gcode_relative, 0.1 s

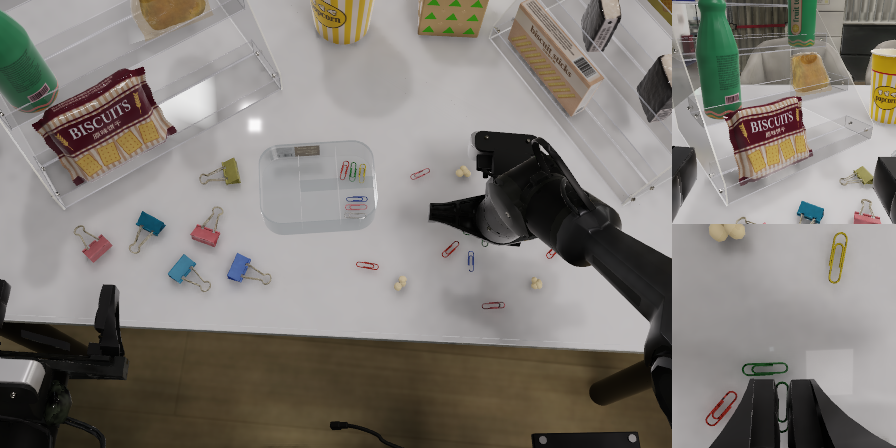R 321 -171 40, 21 -2 -98, -7 -100 0, 4. L 180 289 178, 100 -1 -3, -1 -100 -6, 90. Camera 7 6 850, 36 1 -93, 4 -100 0

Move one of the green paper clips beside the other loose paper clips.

T1 G91 G1 X0.8 Y-2.0 Z-2.1 A0.0 B0.0 C0.0 S1.1
